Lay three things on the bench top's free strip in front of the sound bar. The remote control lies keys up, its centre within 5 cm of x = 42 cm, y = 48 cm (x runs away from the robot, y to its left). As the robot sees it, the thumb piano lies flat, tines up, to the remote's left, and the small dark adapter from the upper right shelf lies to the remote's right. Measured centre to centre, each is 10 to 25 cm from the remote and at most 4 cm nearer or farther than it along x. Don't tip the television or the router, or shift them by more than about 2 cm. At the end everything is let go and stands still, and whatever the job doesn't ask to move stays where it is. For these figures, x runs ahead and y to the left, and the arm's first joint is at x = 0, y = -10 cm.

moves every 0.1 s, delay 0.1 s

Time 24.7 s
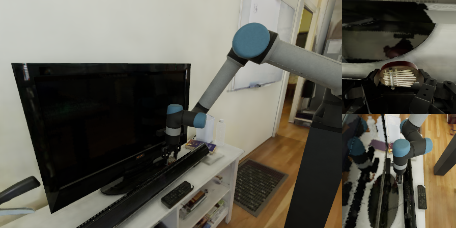C516 R500623449492600497564507576065

R511444479500503498490
R519453464499505496490
R522459458499505496490
R525465452499506495490
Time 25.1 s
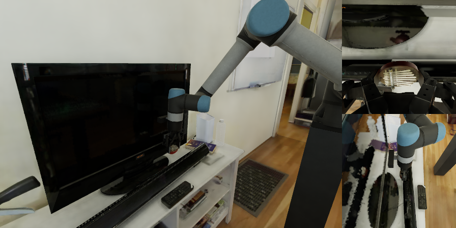C516 R504603440495600497568506573065

R525466452499506495490
R526467452499506495490
R525466452499506495490
R516479469500503497490
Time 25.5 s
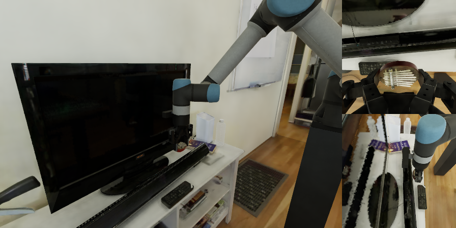C516 R513591423501600496574502568065

R507491486
hold
hold
hold
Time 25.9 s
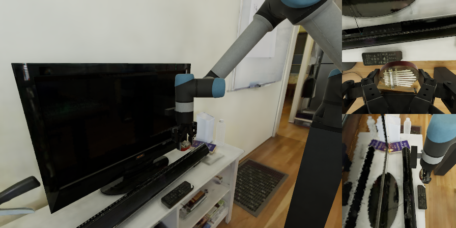C516 R516587417502600496575501566065

hold
R497503498
R486510492
R471520483
R458532472500501499490
R451542462
R449550454499502499490
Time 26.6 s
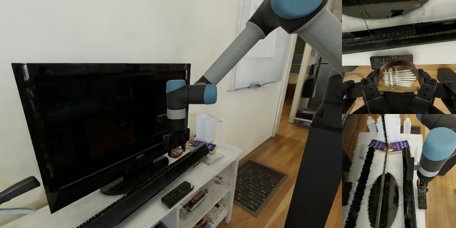C516 R505594410503600496575501566065

R451556447
R457560443499502499490
R465561442
R474558445500501498490
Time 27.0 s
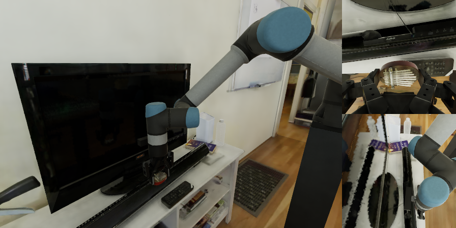C516 R488614392503600495576501565065

R482551451
R489540461
R495526476
R499513489
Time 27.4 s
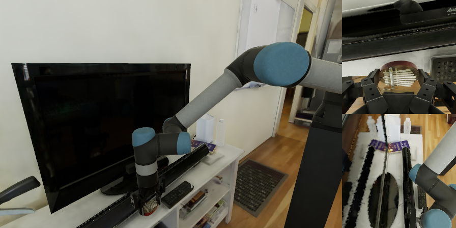C516 R481630375505600495577500564065

R501505497
R501503499
R501503499
R501503499
R501503499
R501502500
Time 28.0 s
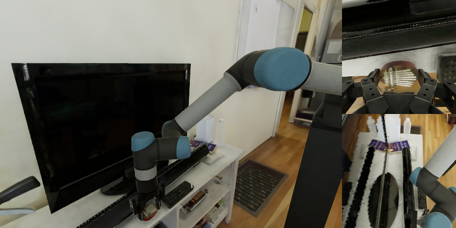C516 R481632373505600495577499564065

hold
R500502501
R499503501
R499505502
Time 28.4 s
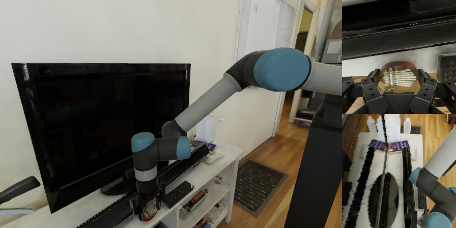C516 R481633373505600495577499564065

R498504502
R498504502
R498503502
R499504503
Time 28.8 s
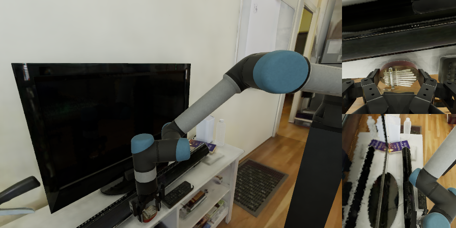C516 R481634373505600495577499564065

R499503503
R498503503
R498502503
R498503503
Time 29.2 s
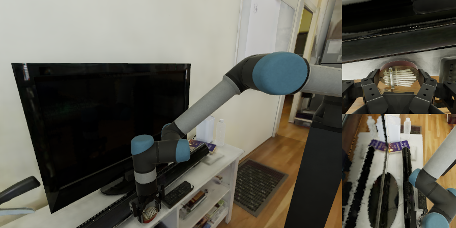C516 R480635374505600495577499564065

R499503503
R499503503
R499502503
R498503503
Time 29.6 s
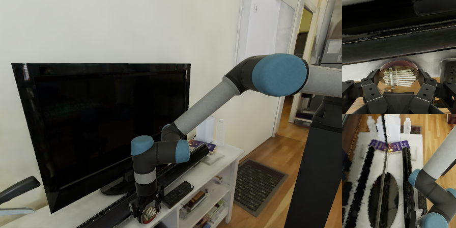C516 R480636374505600495577499564065

R498504503
R499504503
R500500500
R500500500
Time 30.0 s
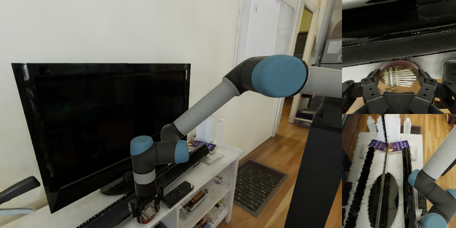C516 R479636374504600495577500564065

hold
hold
hold
R500500501500500500514
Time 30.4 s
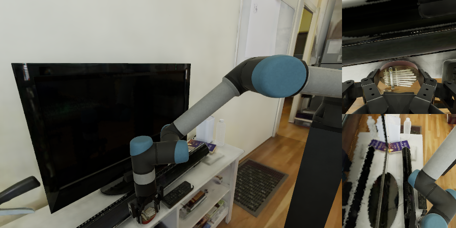C516 R479636374505600495577500564065

R500500501500500500512
R500498501500500500512
R500497501500500500507
R503478498501500502500
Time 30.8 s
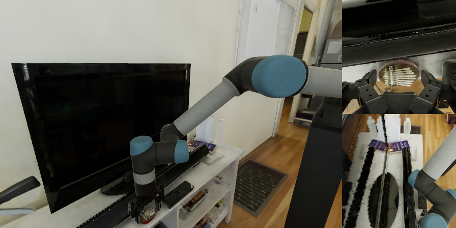C516 R479636374505600495577499564077

R505459496503499503500
R512455492509499508500
R516465488513498512500
R521476486516498516500
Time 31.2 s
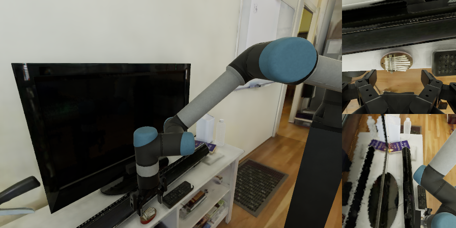C516 R483626372500600502576499565077

R520477485516498516500
R520478486517498515500
R520477485516498515500
R520478486516497515500
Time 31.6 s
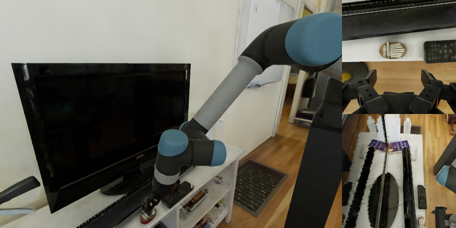C516 R491619367480596522574500567077

R521478485516498516500
R512484490511499510500
R505490495504500505500
R498495499
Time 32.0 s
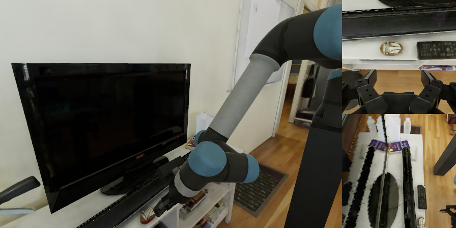C516 R497613363466587537573500569077

R499496499
R498496499
R498496500
R499497500
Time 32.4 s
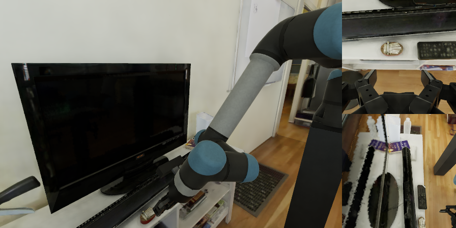C516 R497613363465587536573500569077

R499498500
hold
R501503502
R503513507501500501500
R508528515503500502500
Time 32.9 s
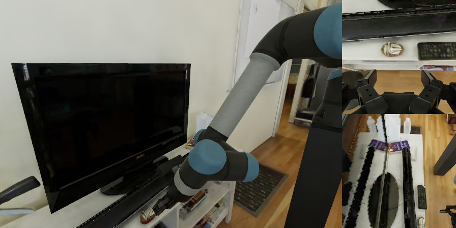C516 R497613363465586536573501569077

R515544524504501503500
R523556531505502503500
R530563538505502504500
R539568543506502505500
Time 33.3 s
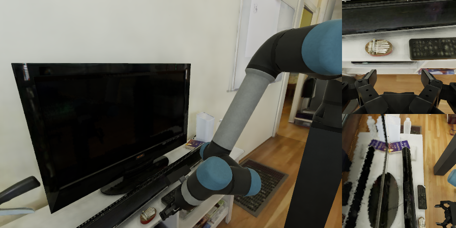C516 R502627372461583541574501568077

R548569547507502505500
R557567549508503505500
R564562550508503505500
R570556550507504505500
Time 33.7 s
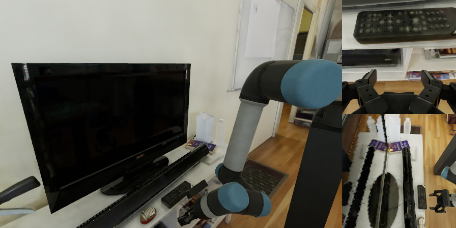C516 R519650388457576549575501566077

R573549548507504505500
R573540545507504504500
R571532540507503504500
R565524534506503503500
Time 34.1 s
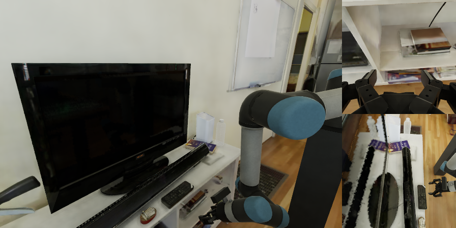C516 R543666404454568557578501562077

R556518528505502502500
R544512521503502501500
R529508513
R515505506
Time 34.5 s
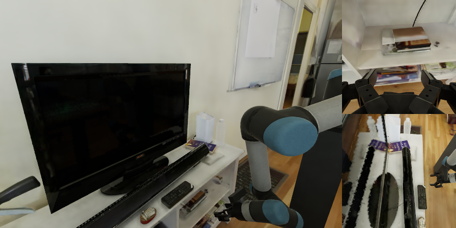C516 R561671414453563562580501560077

R506503503
R504502502
R503502501
R503502501
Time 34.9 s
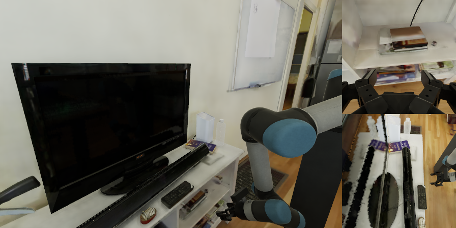C516 R563672415453563562580501560077

R503502501
R502502500
hold
hold
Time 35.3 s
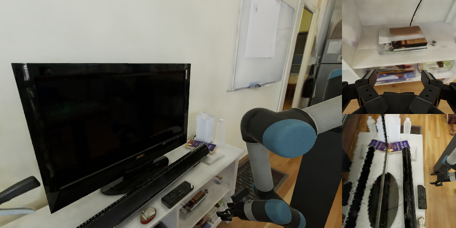C516 R564672415454563562580500560077

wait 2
R498504505
R492513520500502500500
R485525541500503500500
R480536562499505501500
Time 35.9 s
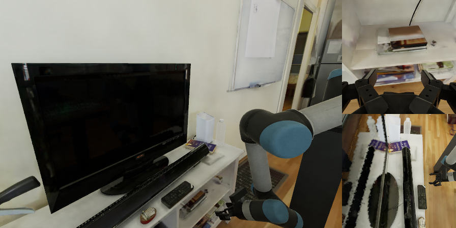C516 R562675419455563562581500559077

R481542579499505502500
R487544593500505503500
R496541600503505503500
R506536600505505502500
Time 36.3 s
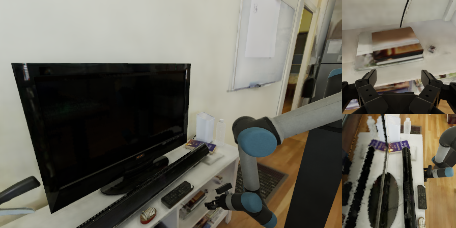C516 R556690448457563565584502554077

R514530593506505502500
R519523581506504502500
R519516562506503502500
R514509539504502501500
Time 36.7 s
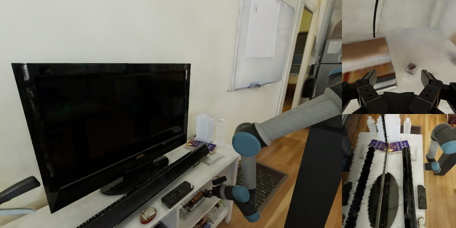C516 R561700480459557572587501549077

R507503517
R501500505
hold
R498499501
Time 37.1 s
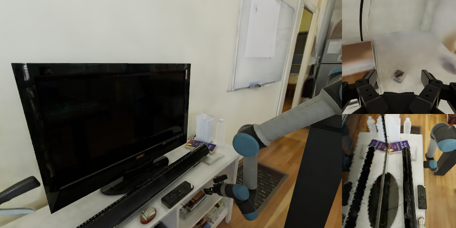C516 R564702487460555574588500548077

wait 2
R498502503500505500465
R497505505500510500465
R497507506500513500467
R497507505500512500482
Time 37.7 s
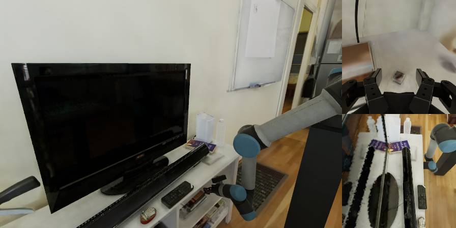C516 R563703488466555576591500541053

R498507505500512500500
R498506505500511500500
R499505503500509500500
R499505502500506500500
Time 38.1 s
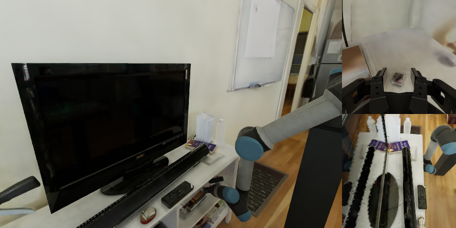C516 R562705490477555581596500527042

R499505502500505500500
R499505503500505500500
R500505502500505500500
R500505502500505500500
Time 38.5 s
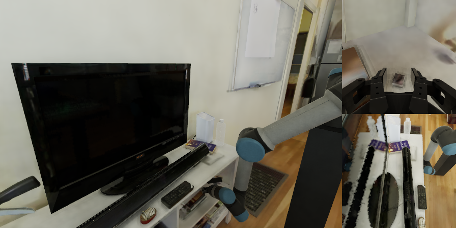C516 R562707491483555582598500520042

R500504501500504499500
R500503501500503499500
R500500500500500500500
R500500500500500500500
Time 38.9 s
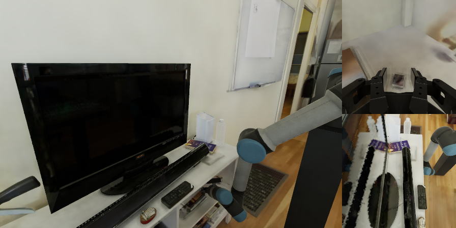C516 R562708492487554583599500516042

hold
hold
hold
hold
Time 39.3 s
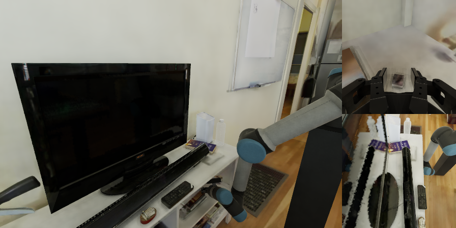C516 R562708492487554583599500516042

R500499500500498500500
R500498500500496500500
R500497499499494500500
R501498499499494500500
R501497500499494500500
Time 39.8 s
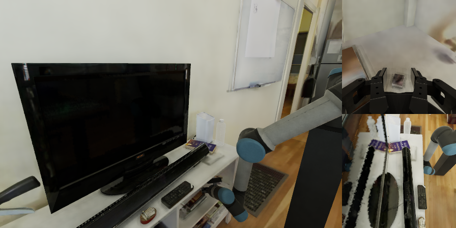C516 R562707492482555582598500521042

R500497501500494500500
R501497501500494500500
R501497501500495500500
R502498500499489499500
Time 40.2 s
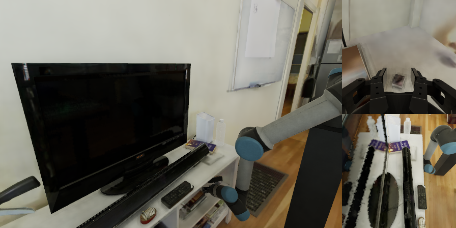C516 R562706492476555580596500529042

R500498500498483499500
R499499501498478498500
R498500501498478499500
R498500502498477498500
